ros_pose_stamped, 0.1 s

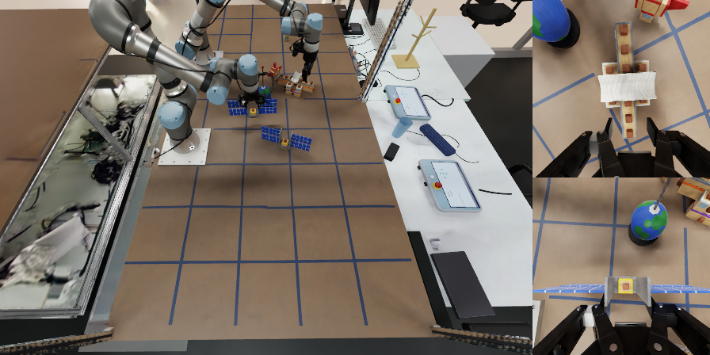R 358 -209 131, -2 26 -96, 100 5 0, 63. L 671 45 117, 1 0 -100, 43 90 0, 57. Camera 434 -1131 991, -1 49 -87, 100 -1 -1
right_pose: {position: {x: 0.3577, y: -0.2087, z: 0.1311}, orientation: {x: -0.682, y: -0.719, z: -0.091, w: 0.097}}
right_gripper: {position: 0.0628}
left_pose: {position: {x: 0.6711, y: 0.0452, z: 0.1165}, orientation: {x: 0.219, y: 0.976, z: 0.001, w: 0.003}}
left_gripper: {position: 0.0573}

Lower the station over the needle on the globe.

right_pose: {position: {x: 0.3575, y: -0.2087, z: 0.1310}, orientation: {x: -0.682, y: -0.719, z: -0.090, w: 0.097}}
right_gripper: {position: 0.0227}
left_pose: {position: {x: 0.6728, y: 0.0446, z: 0.1103}, orientation: {x: 0.196, y: 0.981, z: -0.002, w: -0.001}}
left_gripper: {position: 0.0578}
